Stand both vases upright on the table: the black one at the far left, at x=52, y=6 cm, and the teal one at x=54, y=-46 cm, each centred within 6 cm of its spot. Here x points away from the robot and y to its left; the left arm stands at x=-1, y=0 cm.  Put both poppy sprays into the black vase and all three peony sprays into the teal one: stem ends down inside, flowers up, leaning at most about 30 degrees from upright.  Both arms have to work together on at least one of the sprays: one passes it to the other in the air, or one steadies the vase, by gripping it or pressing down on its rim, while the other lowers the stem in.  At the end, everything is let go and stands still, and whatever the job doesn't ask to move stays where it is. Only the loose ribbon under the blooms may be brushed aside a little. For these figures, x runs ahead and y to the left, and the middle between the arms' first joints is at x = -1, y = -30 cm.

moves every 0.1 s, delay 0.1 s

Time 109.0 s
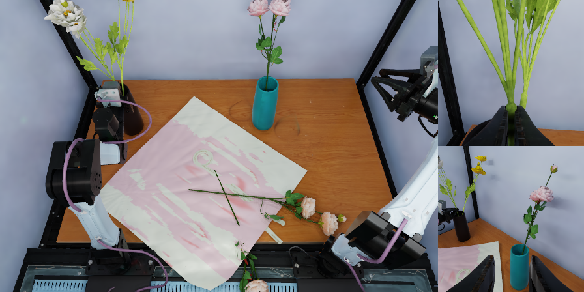C558 R582617366434509574575501566026 L413679423491486599599504510004

L501500495
L501500495
L500500496
L500498497
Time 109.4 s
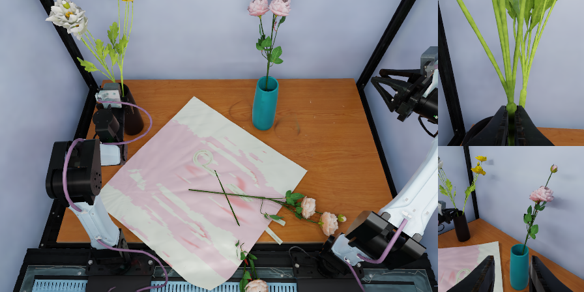C558 R582617366434509574575501566026 L413680422491486599599505510004

L500497498
L500497499
L500497499
L500498499
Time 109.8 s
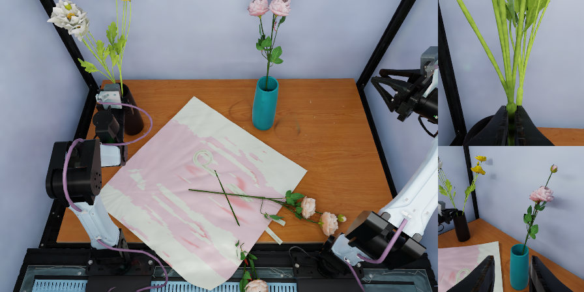C558 R582617366434509574575501566026 L413679421491485598599506510004

L500498500
L500498500
L500498500
L500498500
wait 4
L500498500501500499528
L500498500501500499528
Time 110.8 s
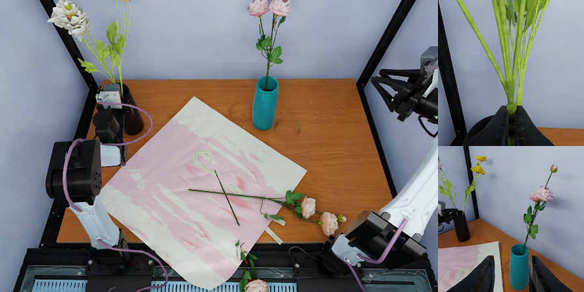C558 R582617366434509574575501566026 L413679421491485598599506510006

L500498500501500499522
hold
hold
hold
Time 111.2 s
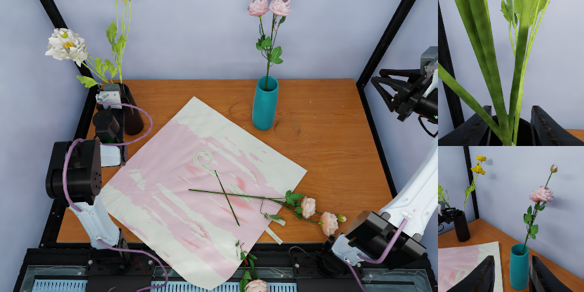C558 R582617366434509574575501566026 L413679421491485598599506510030

L500500499
hold
L501499492
L502499486
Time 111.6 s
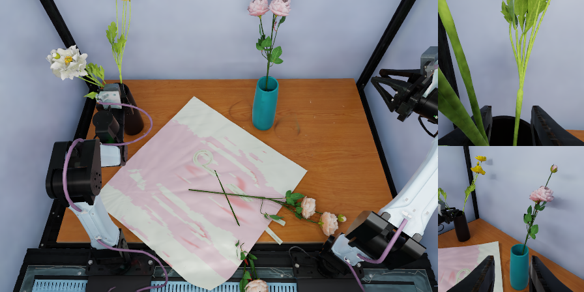C558 R582617366434509574575501566026 L413679421491484598599506510030

L503499471
L504497461
L507498447499501501500
L510498440498503503500
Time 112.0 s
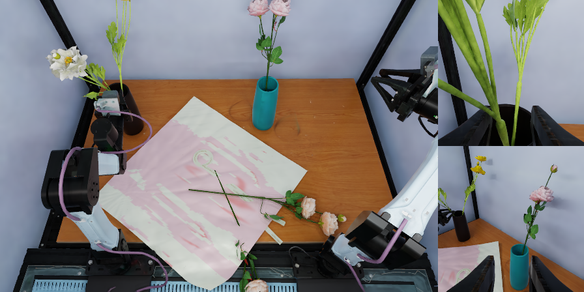C558 R582617366434509574575501566026 L414678412491484598599506510030

L516503433494506506500
L521509431490508509500
L531522431483513514500
L537534431477517518500
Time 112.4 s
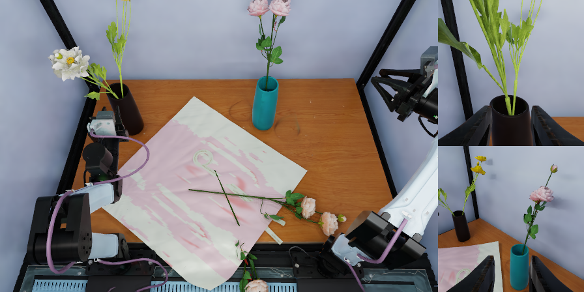C558 R582617366434509574575501566026 L417672389495481598599509507030

L542548432471520521500
L544561433465521522500
L546575436458521524500
L547586436453522526500
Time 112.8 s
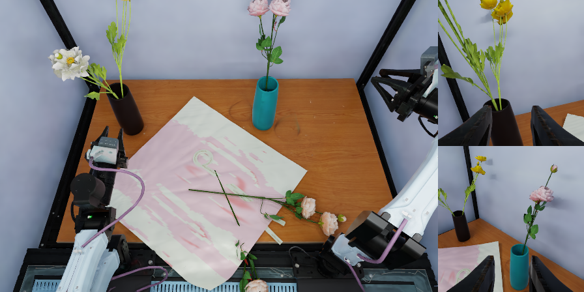C558 R582617366434509574575501566026 L428666365511482598596526493030

L548580437453523528500
L547567436457524531500
L541563449459522533500
L530565467461518535500
